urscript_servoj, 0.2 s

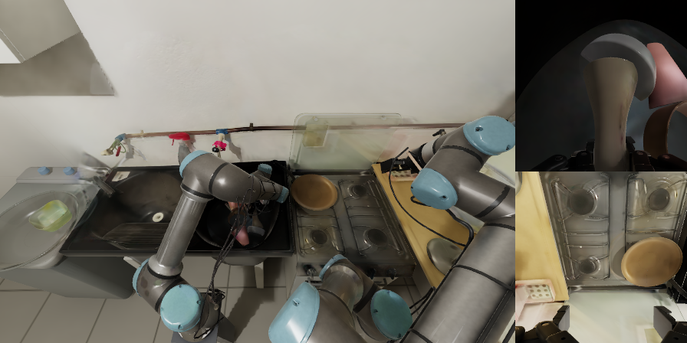R joints 44 -128 110 -95 -71 -41, 369 -372 441, 49 -3 -87, 2 100 -2, 87. L joints 58 -40 91 -113 -92 -55, 516 128 -131, -42 22 -88, -31 88 37, 32. Camera -106 58 970, 66 4 -75, 3 -100 -2
servoj([0.7708, -2.2296, 1.9241, -1.6558, -1.2314, -0.7186]) # right
rq_move(1) # right
servoj([1.0152, -0.7022, 1.5903, -1.9678, -1.6135, -0.9512]) # left
rq_move(160) # left

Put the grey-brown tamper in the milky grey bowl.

servoj([1.0175, -0.7502, 1.5925, -1.9238, -1.6131, -0.9502]) # left
rq_move(254) # left
